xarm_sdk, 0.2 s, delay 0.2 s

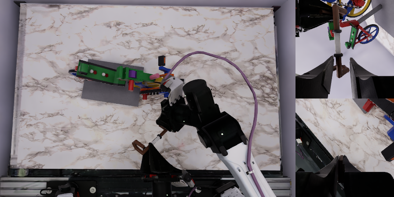R 288 -47 198, 14 69 -71, 54 -66 -53, 10. L 194 -16 230, 94 1 -33, -29 49 -82, 26. Camera 301 0 853, 8 -1 -100, 0 -100 1
right.set_servo_cartesian([288.2, -47.1, 197.7, -143.4, -27.4, 20.6])
right.set_gripper_position(96)
left.set_servo_cartesian([194.2, -16.1, 230.4, -112.1, 27.5, -100.3])
left.set_gripper_position(244)

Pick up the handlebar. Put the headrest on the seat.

right.set_servo_cartesian([286.2, -46.0, 198.3, -142.8, -27.4, 20.8])
right.set_gripper_position(0)
left.set_servo_cartesian([194.1, -15.1, 237.1, -112.1, 25.0, -100.8])
left.set_gripper_position(235)
